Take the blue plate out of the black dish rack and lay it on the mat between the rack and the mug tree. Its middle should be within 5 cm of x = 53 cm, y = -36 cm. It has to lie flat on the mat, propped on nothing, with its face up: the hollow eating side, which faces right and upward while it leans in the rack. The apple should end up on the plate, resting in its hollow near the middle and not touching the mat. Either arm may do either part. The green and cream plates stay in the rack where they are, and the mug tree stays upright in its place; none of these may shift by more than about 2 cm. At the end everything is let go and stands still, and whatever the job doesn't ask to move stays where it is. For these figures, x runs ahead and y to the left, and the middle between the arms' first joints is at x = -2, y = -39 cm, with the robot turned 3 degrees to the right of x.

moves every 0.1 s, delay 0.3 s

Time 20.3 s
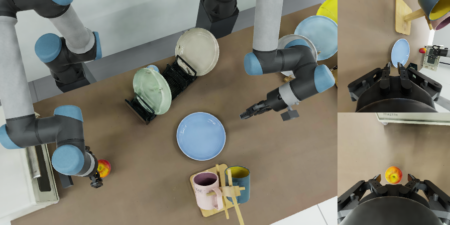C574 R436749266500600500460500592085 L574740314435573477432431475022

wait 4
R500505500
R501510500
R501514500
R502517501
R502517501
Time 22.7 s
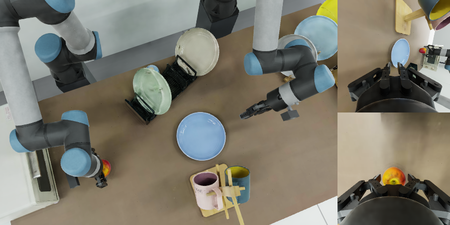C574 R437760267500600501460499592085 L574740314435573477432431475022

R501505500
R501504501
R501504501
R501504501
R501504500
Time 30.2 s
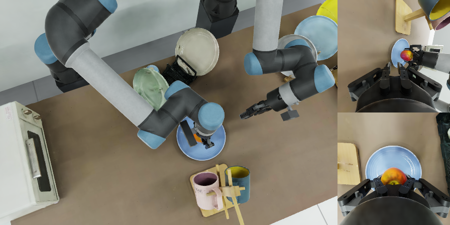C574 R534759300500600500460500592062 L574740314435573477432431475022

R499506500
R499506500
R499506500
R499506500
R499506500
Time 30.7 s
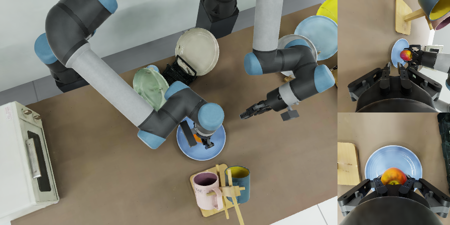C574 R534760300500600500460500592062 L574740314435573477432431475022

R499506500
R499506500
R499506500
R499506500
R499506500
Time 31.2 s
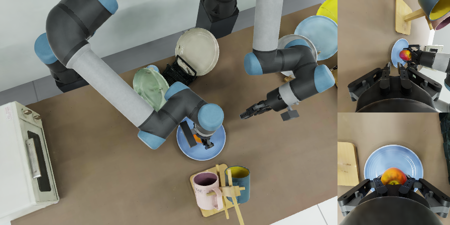C574 R534761300500600500460500592062 L574740314435573477432431475022

R499506500
R499506500
R499506500
R499506501
R499506501
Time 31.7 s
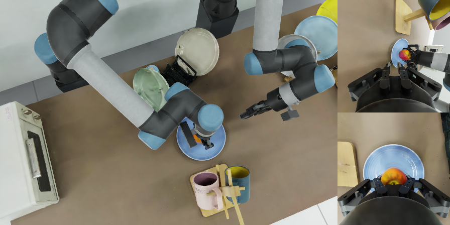C574 R534763300500600500460500592062 L574740314435573477432431475022

R500500500
hold
hold
hold
hold
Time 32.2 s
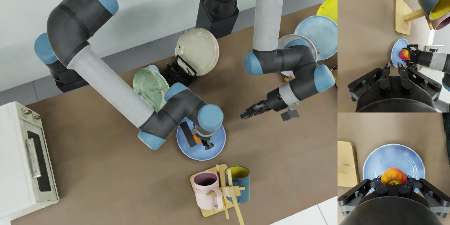C574 R534763299500600500460500592062 L574740314435573477432431475022

hold
R500499500500500500523
R500499500500500500523
R500499500500500499523
R500498500499500499523
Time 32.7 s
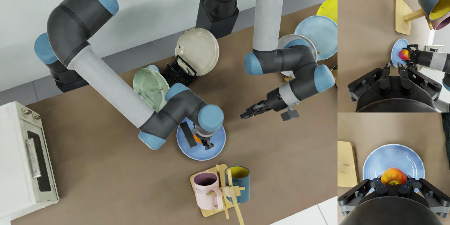C574 R534763300500600501460499592062 L574740314435573477432431475022

R500490500499500499521
R500482500499500500505
R498466500
R497451499
R486439496
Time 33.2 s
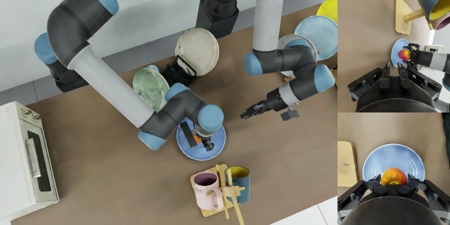C574 R534763300500600500460500592085 L574740314435573477432431475022

R475432493
R462428489
R452426487
R460442489
R463451490
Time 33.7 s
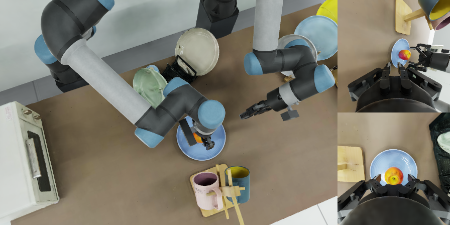C574 R532750299500600500460500592085 L574740314435573477432431475022

R468459491
R477471494
R484480496
R490487498
R494492499
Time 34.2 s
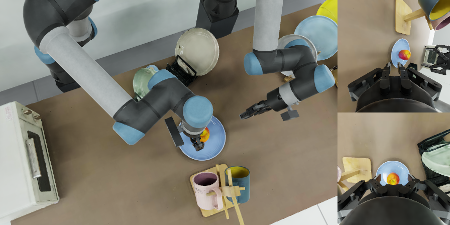C574 R520733295500600500460500592085 L574740314435573477432431475022

R496494499
R498496499
R499498499
hold
hold
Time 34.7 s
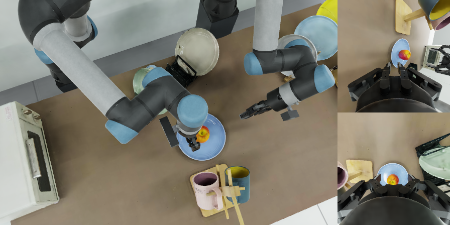C574 R518730295500600500460500592085 L574740314435573477432431475022

hold
hold
hold
hold
hold
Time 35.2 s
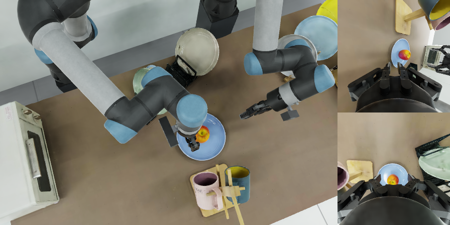C574 R517729295500600500460500592085 L574740314435573477432431475022

hold
hold
hold
hold
hold
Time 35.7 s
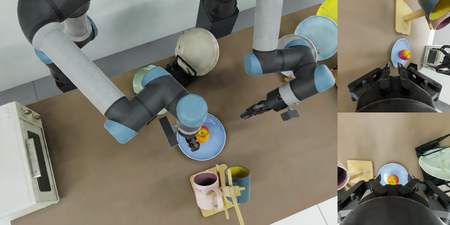C574 R517729295500600500460500592085 L574740314435573477432431475022

hold
hold
hold
hold
hold
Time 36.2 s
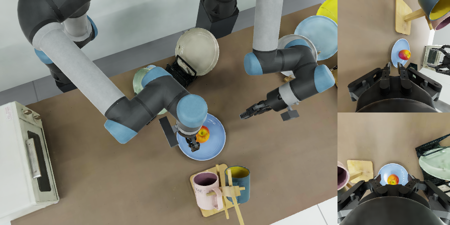C574 R517729295500600500460500592085 L574740314435573477432431475022

done
